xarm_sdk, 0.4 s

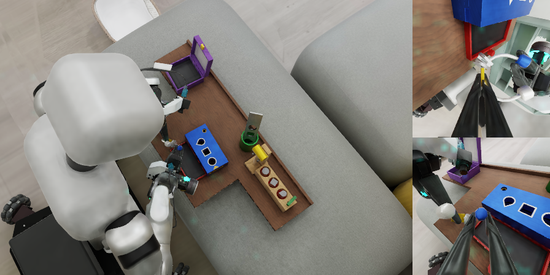R 190 6 121, 71 62 -32, 61 -78 -16, 13. L 181 58 99, -19 -75 -64, 7 -66 75, 4. Camera 101 -280 1145, 16 26 -95, 85 -53 0
right.set_servo_cartesian([189.6, 5.5, 121.2, -153.6, -69.2, 13.3])
right.set_gripper_position(273)
left.set_servo_cartesian([180.9, 58.0, 98.9, 130.2, 10.4, -5.9])
left.set_gripper_position(77)

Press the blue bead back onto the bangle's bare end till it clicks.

right.set_servo_cartesian([189.7, 5.7, 119.9, -152.7, -69.5, 12.4])
right.set_gripper_position(493)
left.set_servo_cartesian([180.9, 58.1, 98.7, 130.3, 10.5, -5.8])
left.set_gripper_position(0)
